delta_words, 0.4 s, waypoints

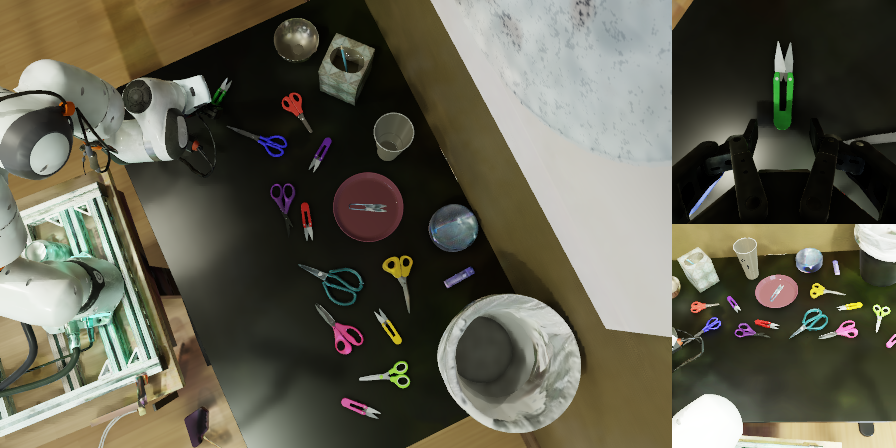R -357 1372 503, 18 94 29, 88 -2 -48, 56. Camera 1414, -1 99 13, 100 1 0

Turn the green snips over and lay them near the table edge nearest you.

R left 1 down 24 away 5 cw 2 tipleft 1 close 1
